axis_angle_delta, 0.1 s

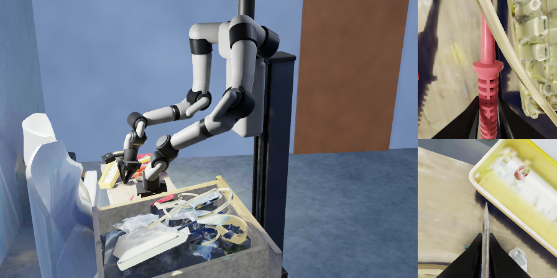R 479 -135 16, 25 5 -97, 22 -98 1, 9. L 443 137 22, -3 -16 -99, -99 17 1, 20. Base. Camera 822 1617 831, -35 -87 -34, -93 37 0

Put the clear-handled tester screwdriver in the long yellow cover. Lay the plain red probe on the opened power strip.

right position: -0.1 -0.1 0.3; rotation: -0.65 0.71 0.26 0.2; gripper: 0.0
left rotation: 0.37 -0.07 0.93 0.3; gripper: 0.0
